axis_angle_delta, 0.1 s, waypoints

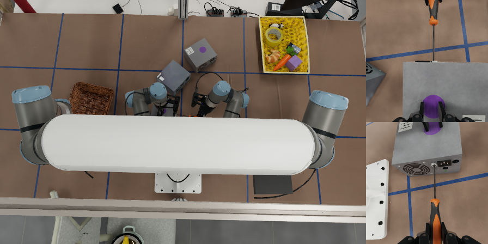R 283 -107 66, -24 32 -92, 95 -13 -29, 24. L 320 99 99, 1 0 -100, -99 17 -1, 27. Camera -147 -9 1627, 25 -1 -97, 1 -100 1

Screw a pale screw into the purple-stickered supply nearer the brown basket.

right position: -0.7 0.2 0.6; rotation: -0.15 -0.99 0.00 40.3; gripper: 0.0
left position: -0.1 0.3 -0.2; rotation: 0.12 0.70 -0.71 0.3; gripper: 2.7
